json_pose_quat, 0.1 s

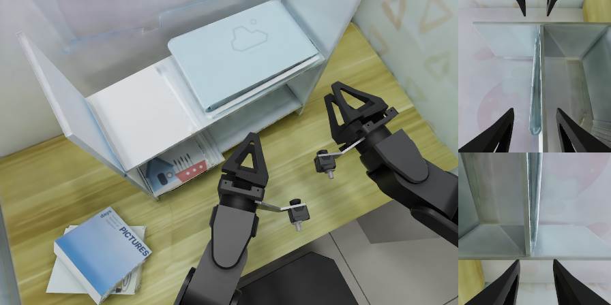R 470 -225 251, 99 11 1, -1 1 100, 37. L 447 -53 252, 78 -63 0, 0 0 -100, 47. Camera 310 53 704, 30 -14 -94, -43 -90 0
{"right": {"position": [0.470, -0.225, 0.251], "rotation": [0.475, 0.468, 0.527, 0.527], "gripper": 0.037}, "left": {"position": [0.447, -0.053, 0.252], "rotation": [0.304, -0.306, 0.637, -0.639], "gripper": 0.047}}

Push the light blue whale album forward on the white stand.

{"right": {"rotation": [0.474, 0.469, 0.527, 0.527]}, "left": {"position": [0.450, -0.052, 0.253], "rotation": [0.307, -0.306, 0.636, -0.639]}}
